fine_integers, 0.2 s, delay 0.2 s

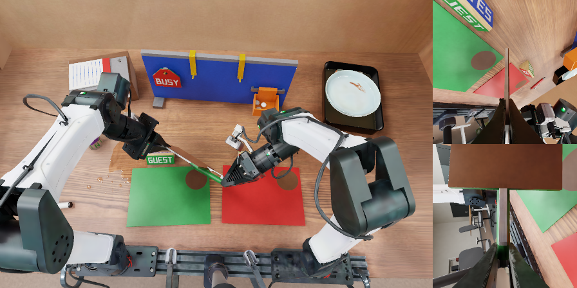R 179 -30 143, -42 81 -41, 29 -31 -91, 12. L 269 132 159, 6 -59 -81, 77 -49 42, 5. Camera -47 1 799, 45 0 -89, 1 -100 1
17928,-2998,14272,-19151,-5826,2405,1234,26863,13181,15854,22789,11017,-2775,494

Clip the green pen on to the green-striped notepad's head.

18546,-1303,14357,-18996,-5693,2577,0,26876,13236,15815,22769,11058,-2755,0
